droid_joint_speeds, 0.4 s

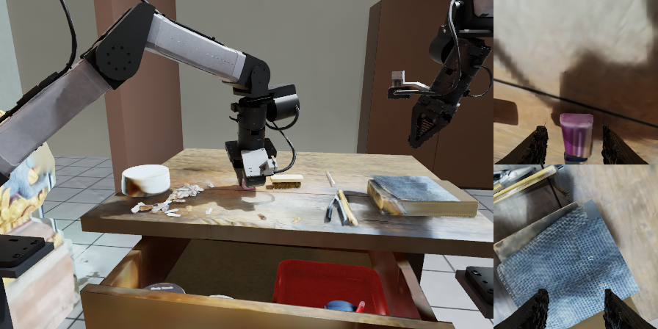R joints 5 93 73 -59 -19 -58, 323 -318 133, 15 33 -93, 90 -44 -1, 39. L joints -52 143 122 -62 -16 107, 352 27 22, 30 8 -95, -36 93 -4, 39. Camera -409 -67 287, 95 12 -29, 13 -99 0

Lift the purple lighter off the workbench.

[0.00, 0.00, 0.00, 0.00, 0.00, 0.00, 0.58, 0.00, 0.00, 0.00, 0.00, 0.00, 0.00, 0.59]
